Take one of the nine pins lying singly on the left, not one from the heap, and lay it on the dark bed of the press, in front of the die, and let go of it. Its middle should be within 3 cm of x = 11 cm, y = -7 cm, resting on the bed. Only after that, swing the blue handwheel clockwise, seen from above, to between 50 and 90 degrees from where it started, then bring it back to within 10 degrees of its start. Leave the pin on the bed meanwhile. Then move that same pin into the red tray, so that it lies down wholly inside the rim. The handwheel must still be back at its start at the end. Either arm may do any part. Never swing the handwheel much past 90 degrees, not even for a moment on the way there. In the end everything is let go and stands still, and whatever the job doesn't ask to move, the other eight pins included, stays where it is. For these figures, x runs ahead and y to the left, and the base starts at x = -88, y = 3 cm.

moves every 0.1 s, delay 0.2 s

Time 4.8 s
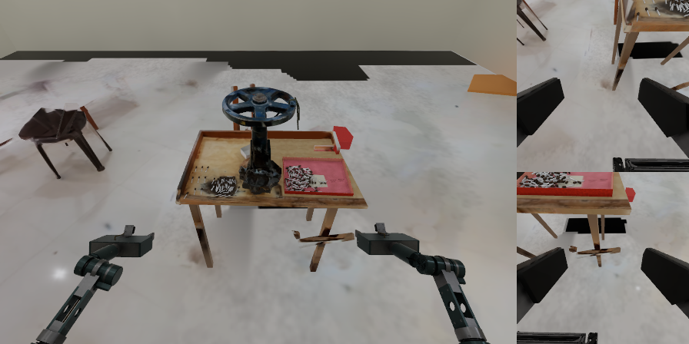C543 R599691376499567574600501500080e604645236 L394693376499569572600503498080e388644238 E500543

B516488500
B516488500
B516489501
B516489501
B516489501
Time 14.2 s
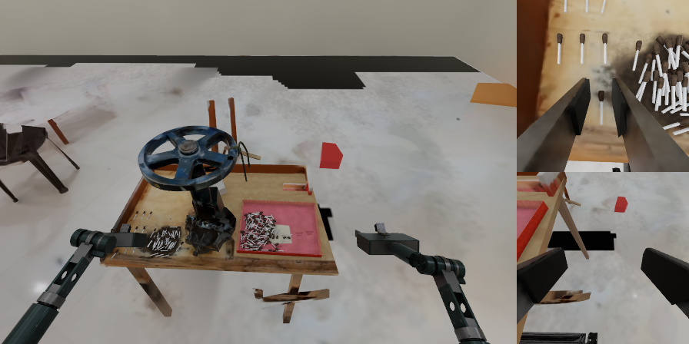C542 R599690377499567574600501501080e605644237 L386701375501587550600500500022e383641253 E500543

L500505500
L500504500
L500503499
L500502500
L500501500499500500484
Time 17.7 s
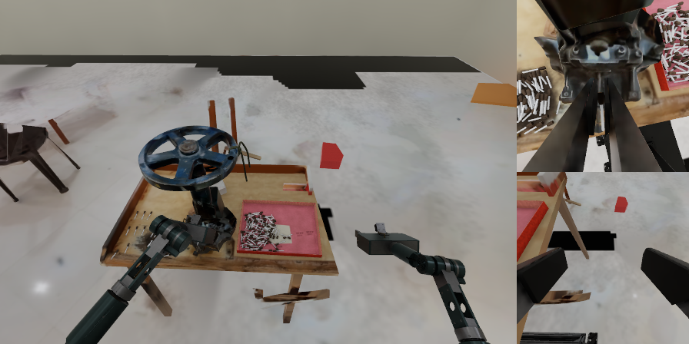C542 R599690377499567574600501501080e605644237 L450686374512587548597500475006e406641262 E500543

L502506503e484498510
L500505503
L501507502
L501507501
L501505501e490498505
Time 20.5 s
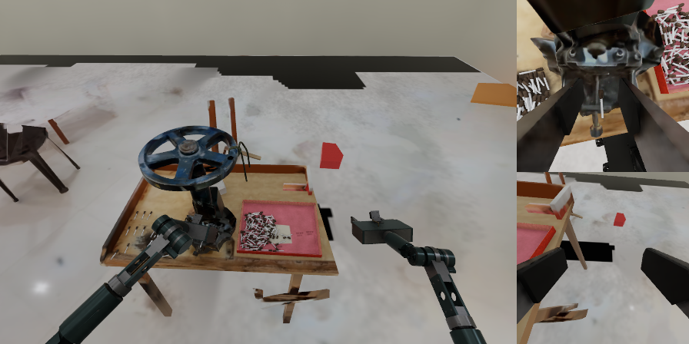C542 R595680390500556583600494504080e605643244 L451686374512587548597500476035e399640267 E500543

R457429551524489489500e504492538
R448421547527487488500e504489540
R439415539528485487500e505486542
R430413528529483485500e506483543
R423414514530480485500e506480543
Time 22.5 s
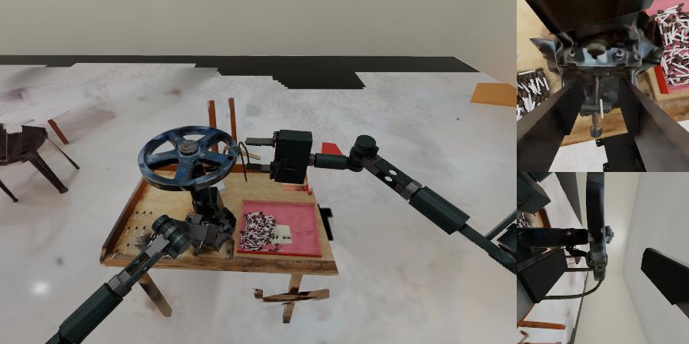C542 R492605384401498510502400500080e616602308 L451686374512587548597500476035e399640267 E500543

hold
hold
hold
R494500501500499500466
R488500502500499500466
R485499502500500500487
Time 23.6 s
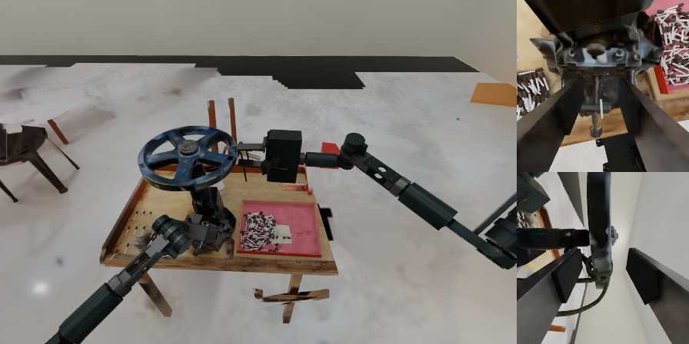C542 R486605385400500509500400500047e611601311 L451686374512587548597500476035e399640267 E500543

R486500501500500500495
R487499500
R494499500500499500483
R499500500500500500483
R499501499500500500494
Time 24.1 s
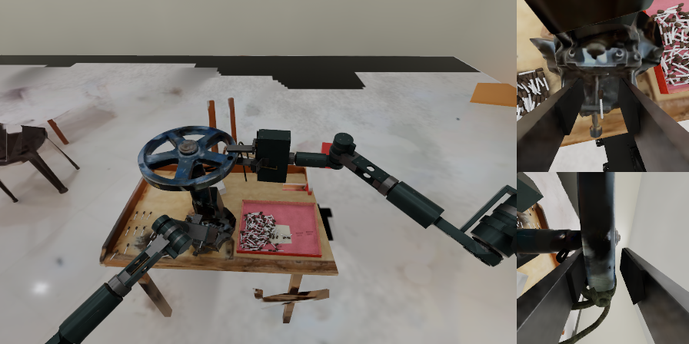C542 R478606385400500509500400500028e605601312 L451686374512587548597500476035e399640267 E500543

R499500499500500500494
R500499500500500500494
R500500494500505500504
R499500489500512500500
R499501486500511500500
R498501486500510500500
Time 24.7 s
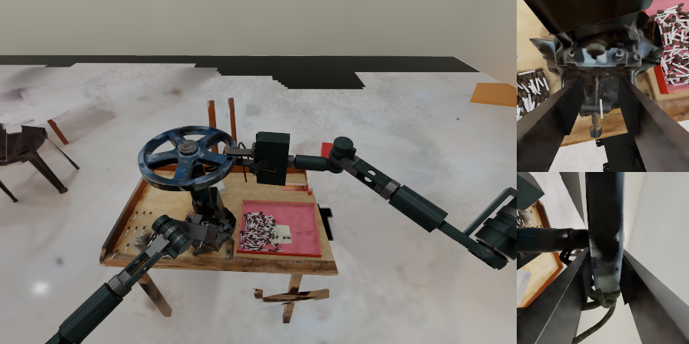C542 R478607384401500516500400500023e609601311 L451686374512587548597500476035e399640267 E500543

R497501486500512500500
R496500486500510500500
R496501487500510499500
R495501486500512499500
R495500488501511499500
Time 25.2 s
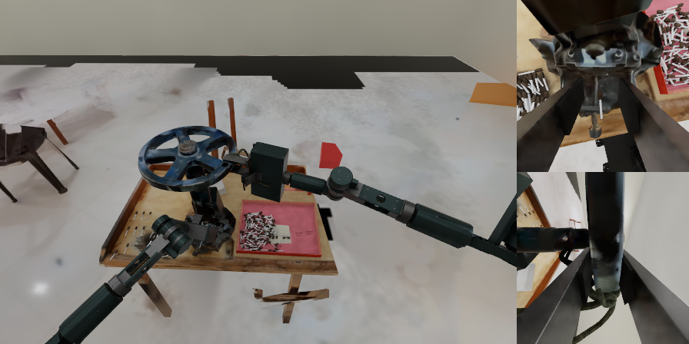C542 R477607378408500538500400500022e619598310 L451686374512587548597500476035e399640267 E500543

R492501487501510499500
R491500487501511499500
R492500487500510499500
R490499487500510500500
R490499489501512500500
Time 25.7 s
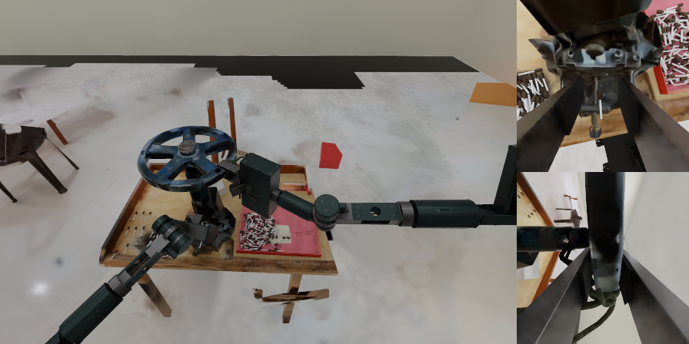C542 R474606373419500559500400501022e614581319 L451686374512587548597500476035e399640267 E500543

R490500489500510500500
R490500490500509500500
R490499491500509500500
R490500491500509500500
R491500493500507500500
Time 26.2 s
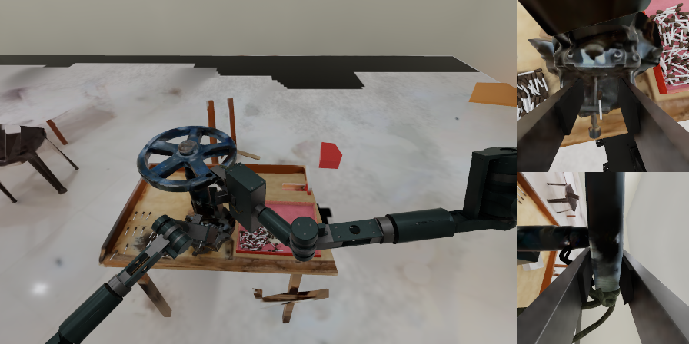C542 R471606368434500575501400501022e602584319 L451686374512587548597500476035e399640267 E500543

R491500494500506500500
R492500495500506499500
R492500495500505499500
R493499495501505500500
R493500496500505500500
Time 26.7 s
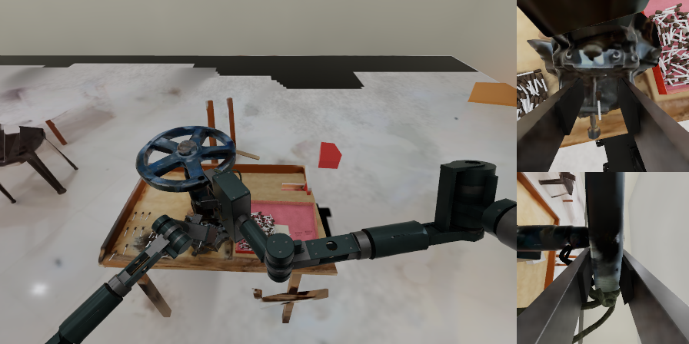C542 R468606365445500584501400501022e591589317 L451686374512587548597500476035e398640267 E500543

R494501497500504499500
R495500497500503499500e491512493
R495500497500503500500e492514492
R496501498500503500500
R495500498500502499500
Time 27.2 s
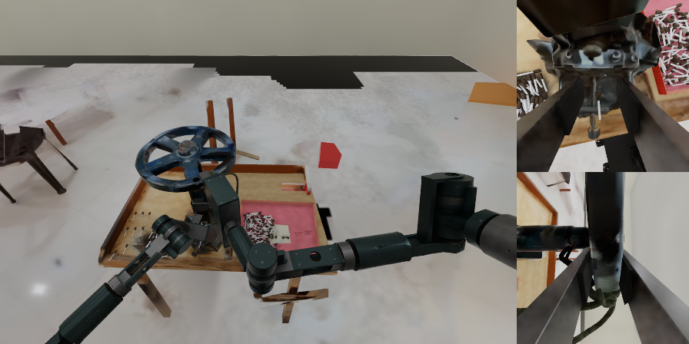C542 R465606364453500588501400501022e583594314 L451686374512587548597500476035e398640267 E500543

R495500498500503499500
R496500498501503500500e490511492
R495500498501502500500e492513491
R496501498500503499500
R496500498500503499500
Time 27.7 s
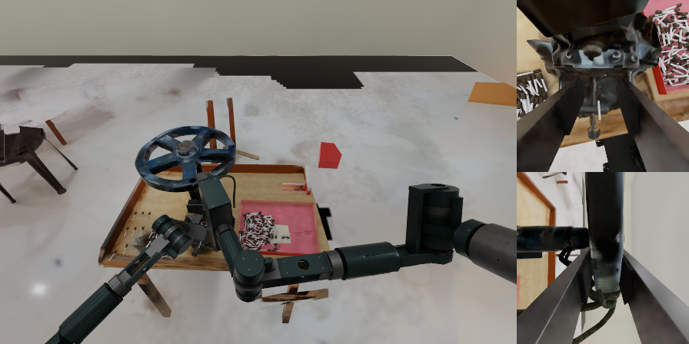C542 R464606363457500590501400500022e579598311 L451686374512587548597500476035e398640267 E500543

R495500498500503499500
R495500499500503499500
R496500498500503499500e491511490
R497500499e495511492
R498501500
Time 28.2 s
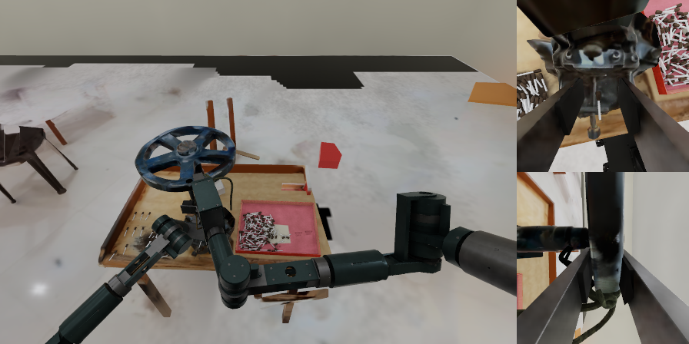C542 R462606362463500593501400500022e573600308 L451686374512587548597500476035e398640267 E500543

hold
hold
R504500502501494499500
R509500505501488499500
R513501507500488499500
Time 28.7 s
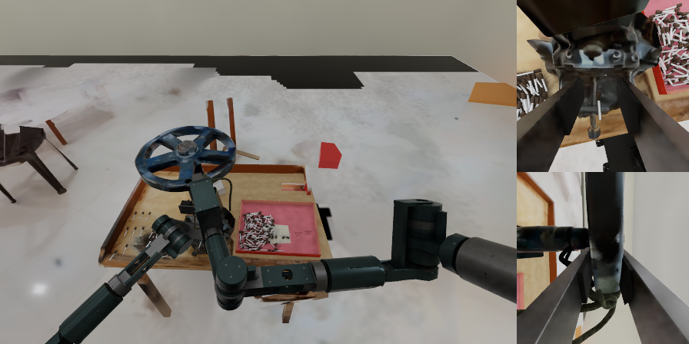C542 R461606362463500593501400501022e574602307 L451686374512587548597500476035e398640267 E500543

R513500508500489499500
R513500509501488500500e540493509
R512500508501489500500e537493507
R512501510500489499500
R511500510500488499500
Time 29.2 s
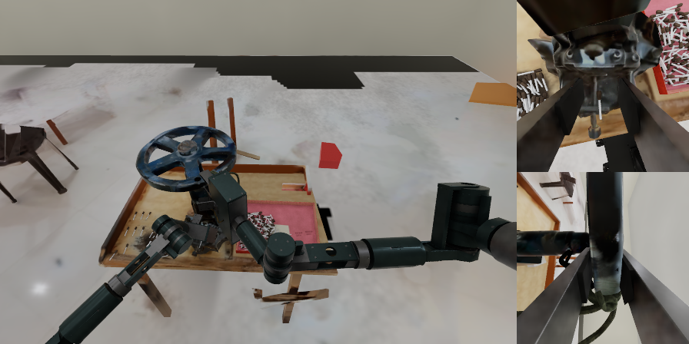C542 R466606364442500581501400501022e594598313 L451686374512587548597500476035e398640267 E500543

R512499511501489500500
R510499511501489500500
R510500512500488499500
R509499511500489500500
R510499512501490500500
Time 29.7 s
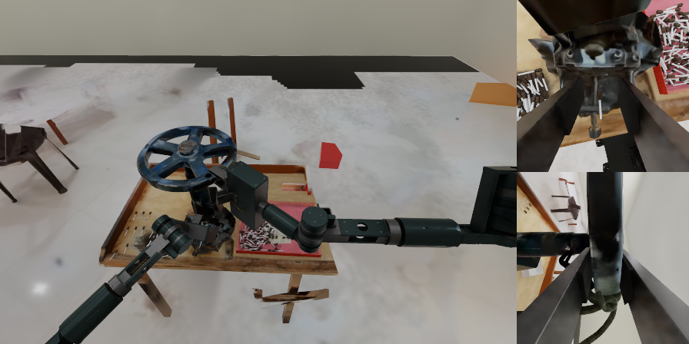C542 R471606368424500565501400501022e610591316 L451686374512587548597500476035e398640267 E500543

R509501512500488500500
R508500513500489500500
R508500513500489500500
R507500513500488500500
R506500513500490500500
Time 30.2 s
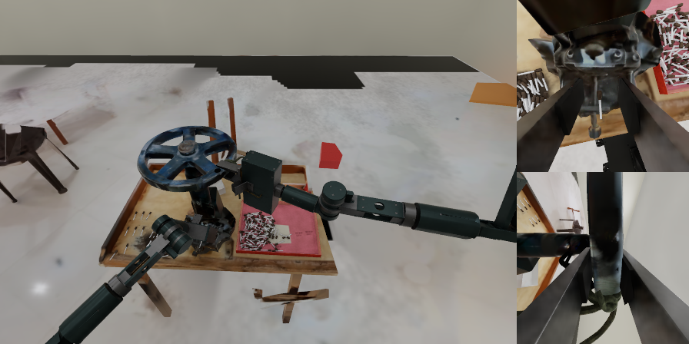C542 R474607373412500548500400501022e619590314 L451686374512587548597500476035e398640267 E500543

R505500514500490500500
R504500514500488500500
R504499513500489501500
R503499513500489501500
R502498514500488500500
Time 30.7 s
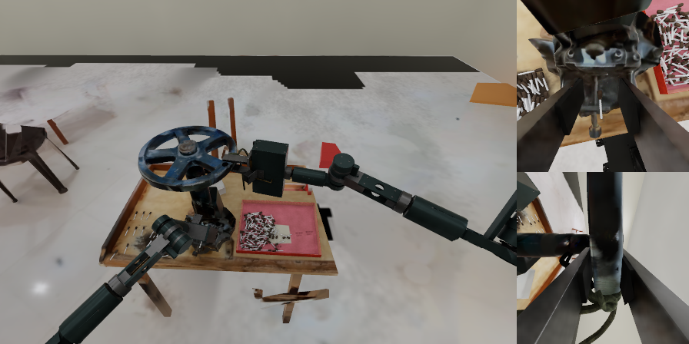C542 R477607379403500524500400501023e616599310 L451686374512587548597500476035e398640267 E500543

R501498513500489500500
R500499508500495500518
R499499504500500500518
R500500500500500500505
hold
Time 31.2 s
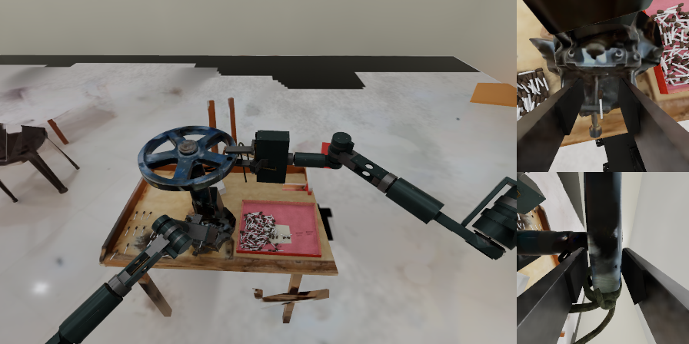C542 R478606385400500508500400500034e605597313 L451686374512587548597500476035e399640267 E500543

hold
hold
R506499500500500500530
R512499499500500500530
R514501499500500500509
R514501499
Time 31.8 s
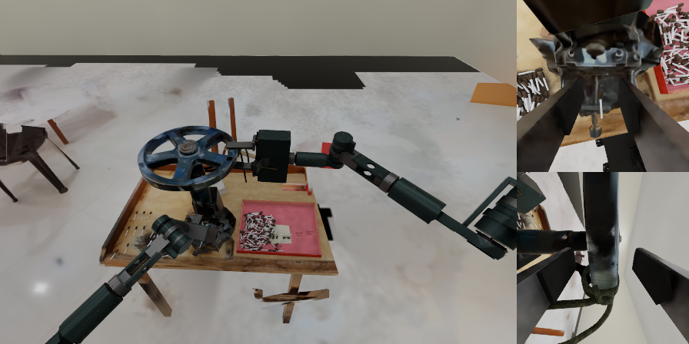C542 R480606385400500508500400500066e607597313 L451686374512587548597500476035e399640267 E500543

R514500499
R511501500
R514491500
R519480499
R521476499
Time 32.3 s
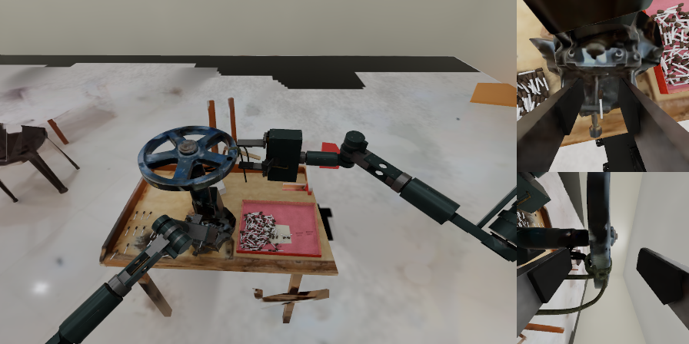C542 R487605384400500508500400499070e613597312 L451686374512587548597500476035e399640267 E500543

R520473499
R511484500
R503496500
hold
hold
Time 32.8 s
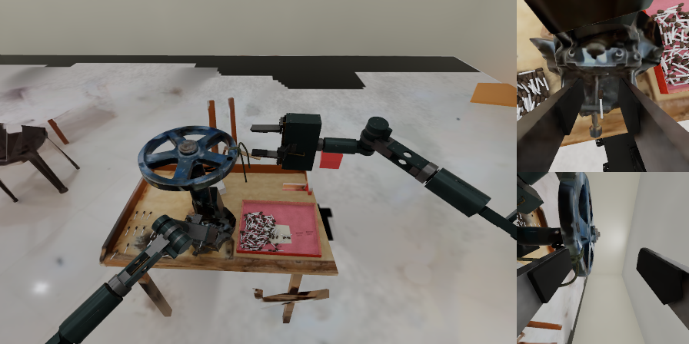C542 R495593384400499508501400499070e623592312 L451686374512587548597500476035e399640267 E500543

hold
L499506502500497500486
L499511503500495500486
L500512502500496500495
L500511501500497500500
L499508500
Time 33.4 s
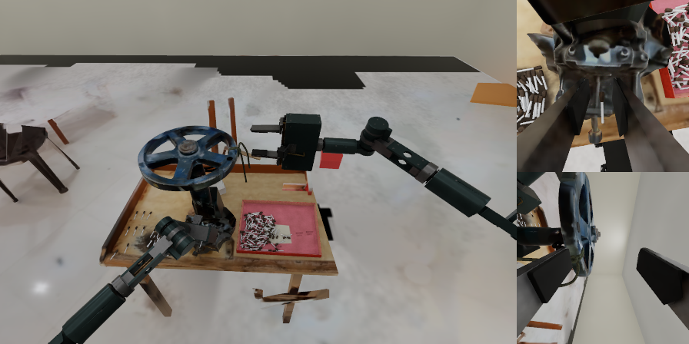C542 R495593384400499508501400499070e623592312 L450688375510587549598500480023e400640267 E500543

L500506500e492499503
L500504500e491499504
L499503500
L499501500500500500483
L500500500500500500483
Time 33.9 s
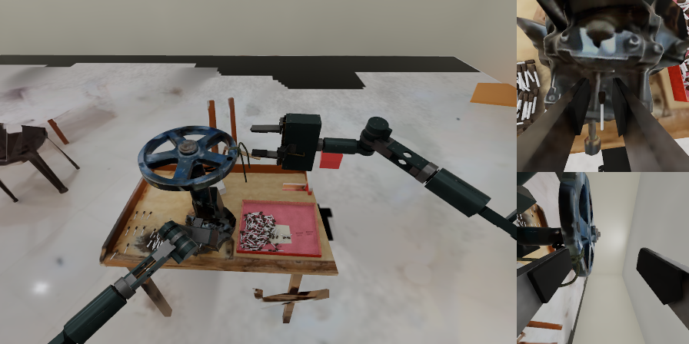C542 R495593384400499508501400499070e623592312 L450692375509587549598500483022e399640268 E500543

hold
hold
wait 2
L500494500500500500506
L500489500
L504481496
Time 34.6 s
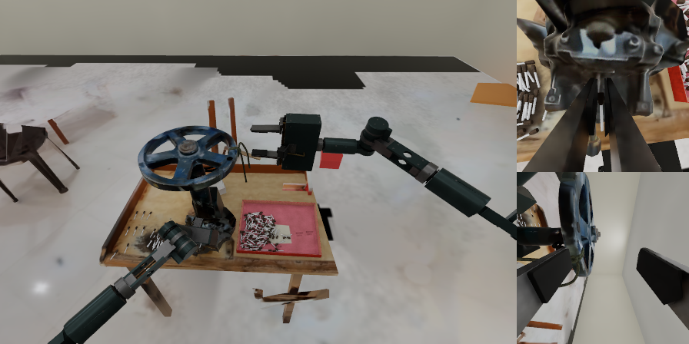C542 R495593384400499508501400499070e623592312 L450692375509587549598500483006e399640268 E500543

L509473492
L516470486
L522469481e505500501
L514482489e500499502
L504496498
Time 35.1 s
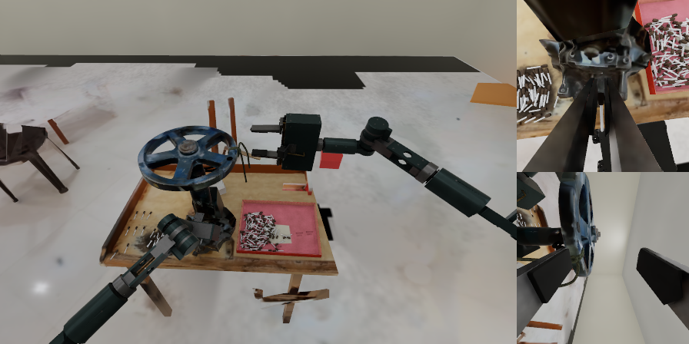C542 R495593384400499508501400499070e623592312 L454679371508587549599500483006e401640268 E500543

hold
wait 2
L504502502e503499501
L517507509500501499500e510497507
L532514516500503499500e520493515
L543518521500504500500e528489521
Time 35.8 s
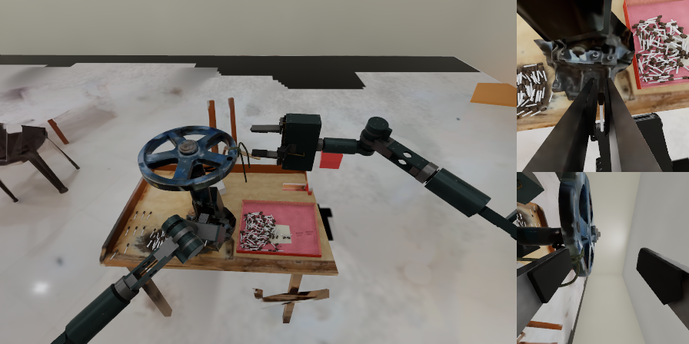C542 R495593384400499508501400499070e623592312 L459678369509587549598500482006e403639270 E500543

L551520522500504500500e532485525
L554518520500505500500e534482526
L551515516500506501500e533481524
L544513512500505501500e530481520
L535508509500504500500e523484515
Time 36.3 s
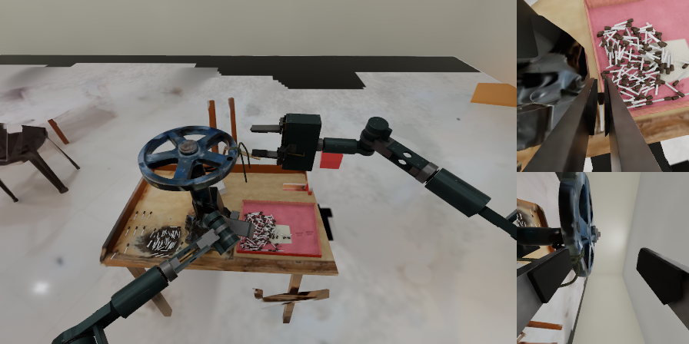C542 R495593384400499508501400499070e623592312 L484688380513587548597499474006e417633280 E500543

L521504505e514490509
L507500502e505497503
hold
hold
hold
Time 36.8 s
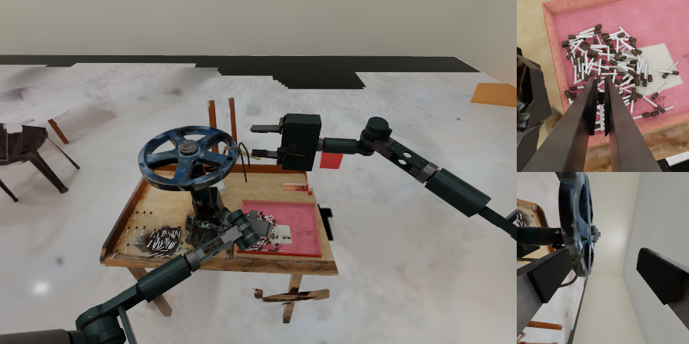C542 R495593384400499508501400499070e623592312 L496692383515587547595500470006e426627286 E500543

hold
L500506500
L500512500
L499510500e488497511
L499508500e486495514
L498509502501501501500
L498508501
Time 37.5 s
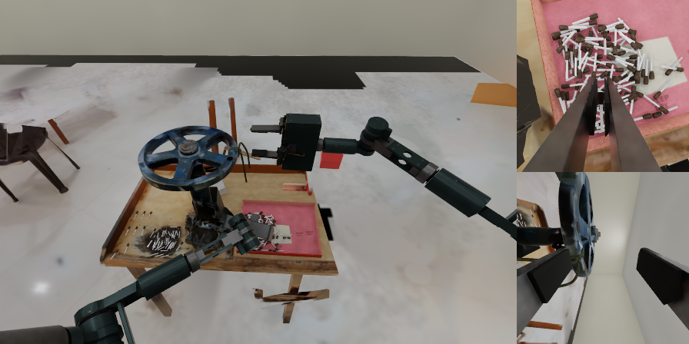C542 R495593384400499508501400499070e623592312 L497695382516587547595499470006e424626288 E500543

L499507499
L500503499500500500514e495497505
L500501500500500500508e495497506
hold
hold
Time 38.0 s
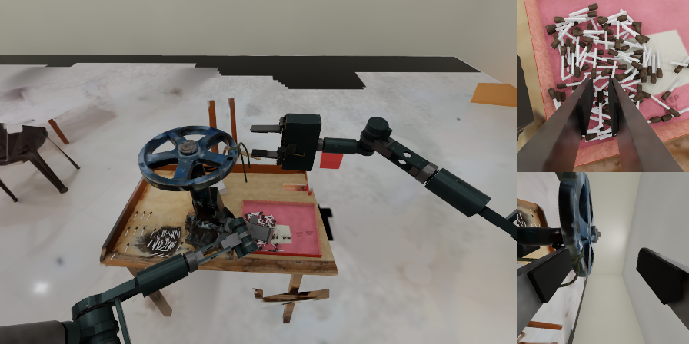C542 R495593384400499508501400499070e623592312 L497698382516587547595499469015e422625291 E500543

hold
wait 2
L500494500
L500488500
L501477496500500500515
L500470492500500500515
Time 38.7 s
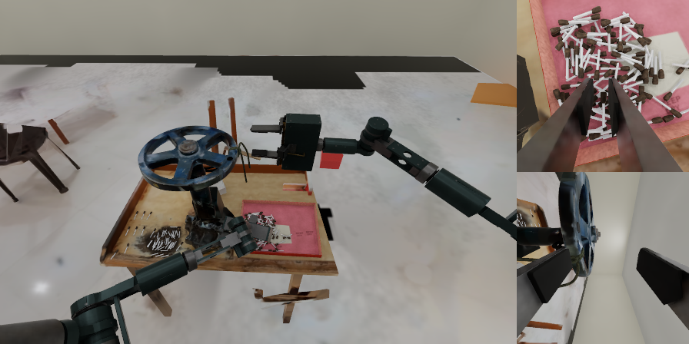C542 R495593384400499508501400499070e623592312 L496697383516587547595499469014e421625291 E500543

L498467484
L495465477e484508494
L498480486e490504498
L500496498
hold
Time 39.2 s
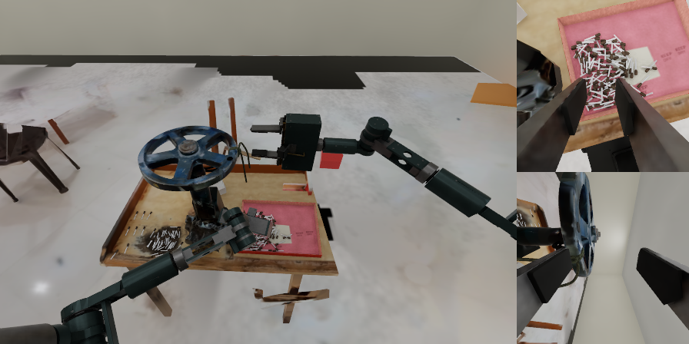C542 R495593384400499508501400499070e623592312 L495680377516586548595500469029e417627290 E500543

hold
hold
hold
hold
hold
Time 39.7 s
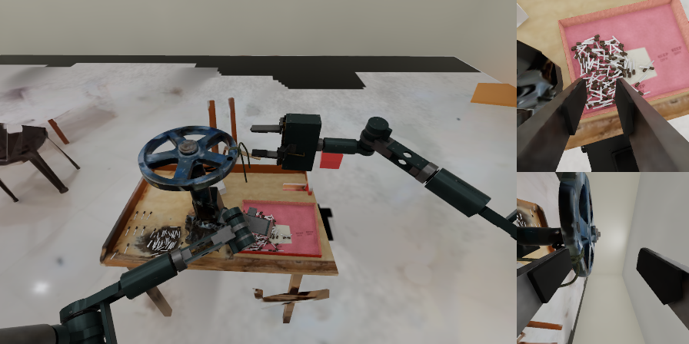C542 R495593384400499508501400499070e623592312 L495679376516586548595500469029e416627290 E500543

hold
hold
hold
hold
hold
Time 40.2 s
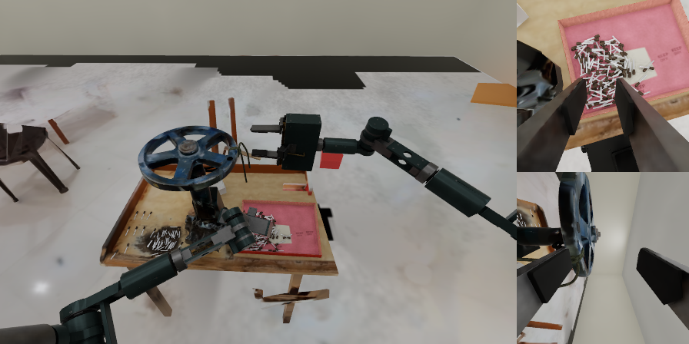C542 R495593384400499508501400499070e623592312 L495679376516586548595500469029e416627290 E500543

hold
hold
hold
hold
hold
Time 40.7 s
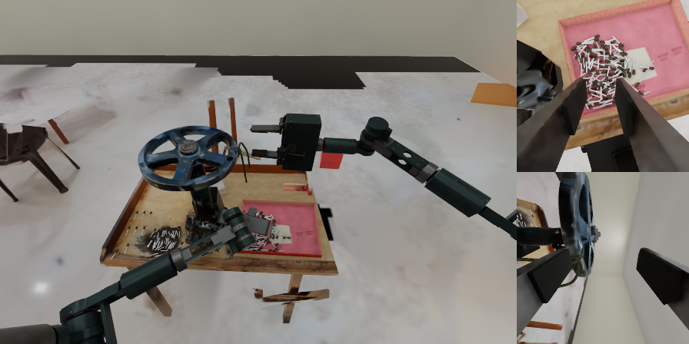C542 R495593384400499508501400499070e623592312 L495679376516586548595500469029e416627290 E500543

done
